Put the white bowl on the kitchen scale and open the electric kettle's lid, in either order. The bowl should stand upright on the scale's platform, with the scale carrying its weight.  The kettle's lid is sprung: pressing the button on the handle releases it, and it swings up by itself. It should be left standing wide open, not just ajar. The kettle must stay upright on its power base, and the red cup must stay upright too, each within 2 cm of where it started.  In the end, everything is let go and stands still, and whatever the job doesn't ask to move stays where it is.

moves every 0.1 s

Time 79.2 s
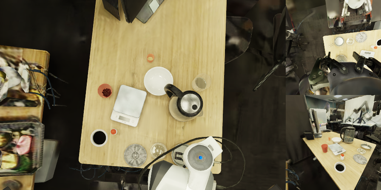C582 R548774222512599488402514516089e499684120

R493505510500500500460
R487511520500500500460
R475520538501499499460
R465528554501499498460
R458534565502497496469
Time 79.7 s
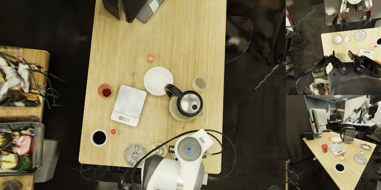C582 R541779231514598489402516514054e500684126

R454537572502497494478
R454538574502496493488
R456538575502495492500
R459538575502494490500
R460538576502494489500
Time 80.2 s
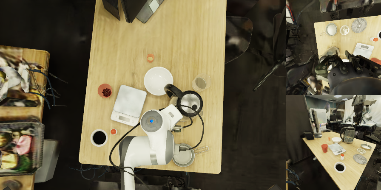C582 R522793254523597493403524507037e500685148

R461538578502494489500
R461538580503494489500
R462539582503494489500
R463541583503494489500
R465544583502495489500
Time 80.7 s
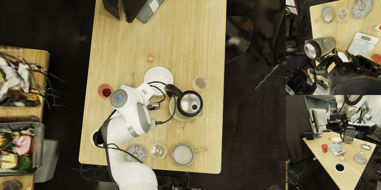C582 R506808279536593499407536499037e497694173

R466547582502495489500
R469551580501496490500
R472554577501496490500
R480558571501498491500
R488561566501499492500
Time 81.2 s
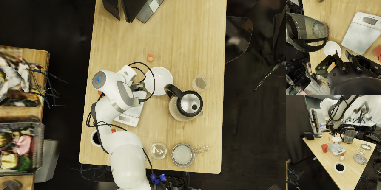C582 R493828303543590503410543492037e491714196

R500556553501500493500
R508549542501501494500
R513535530501501495500
R514524522501501496500
R510510516501501497500
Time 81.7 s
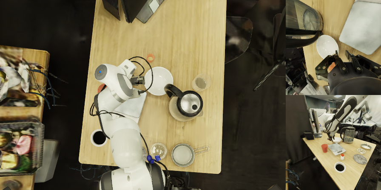C582 R495846313546589502411546493037e489733207

R507501512501500497500
R505496510501500497500
R504494508
R504495506
R504496505
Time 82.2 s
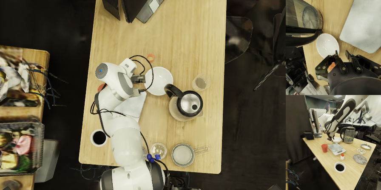C582 R495846315546588503412547493037e489735208

R504497504
R502499503
hold
hold
hold
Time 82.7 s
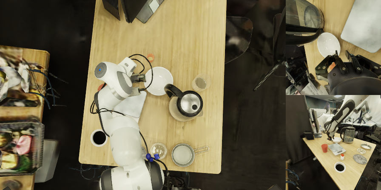C582 R496846316548587503413548493037e488736209

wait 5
R505505499
R510510498
R514517498
R515523499
R513524500
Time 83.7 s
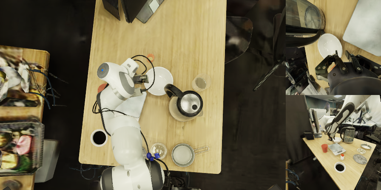C582 R500850315550587501414550493037e489738209

R511523502502499502500
R508518504502499503500
R506515504502499503500
R503510504502499503500
R500506504502499502500
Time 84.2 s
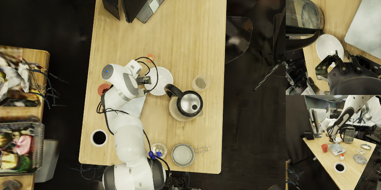C582 R503855314550587501413550493037e490740210

R499504504502499502500
R498503504502499502500
R498503504502499502500
R498503504502499502500
R499503503
R500503501
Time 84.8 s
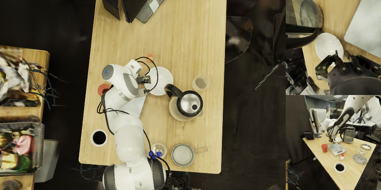C582 R503855316549587503413549493037e490740211

R501502500
hold
hold
R499500498
R499500498
R499500498
R499499498
R499499499
R499498499
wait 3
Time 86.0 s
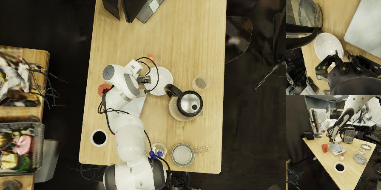C582 R503856316548588503413548493037e490741211

hold
hold
hold
hold
hold
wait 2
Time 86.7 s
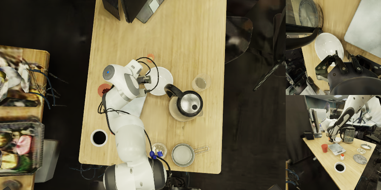C582 R503856316548588503413548493037e491740211

hold
hold
hold
R500500500500500500463
R500500500500500500463
R500500500500500500465
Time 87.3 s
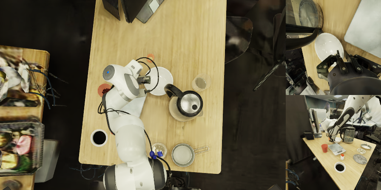C582 R503856315548588503413548493020e491740210

R500500500500500500475
R500500500500500500484
R500500500500500500493
R500500500500500500494
R500500500500500500494
R500500500500500500494
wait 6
R494496502
R489492504
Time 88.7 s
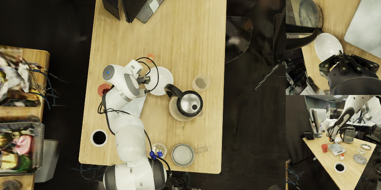C582 R502856315548588503413548493005e490740210

R479482508
R472473511
R467464507500500499494
R463459502499499499494
R458461481499493499494
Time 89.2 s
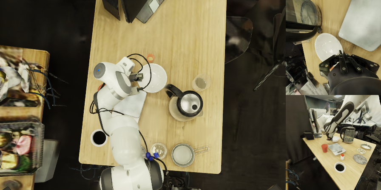C582 R492847318547588506412548492005e487736208

R454466463498488500494
R455473444498483499494
R458477433499479499494
R463484427500479499494
R466489424500481499494
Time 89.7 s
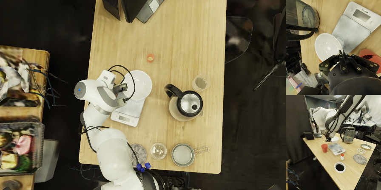C582 R473840301545588515417547472005e483719199

R474498434500486499494
R479504445500491499494
R487510464501496500494
R493513479
R498508493
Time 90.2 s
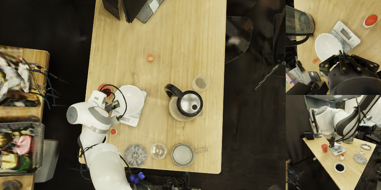C582 R465844282544588518420547463005e481710191

R501503501
R501498506
R501496508
R501496508
R501496508
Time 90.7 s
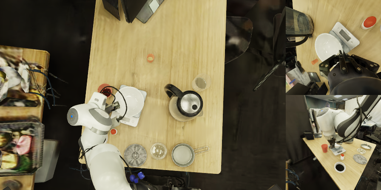C582 R465845281543588518420547463005e481710191

R501496507
R501496506
R499497504
R498499503
R498500502
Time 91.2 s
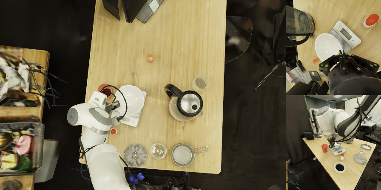C582 R465844282544588520420548464005e480710190

hold
hold
R501502500
R501502500
hold
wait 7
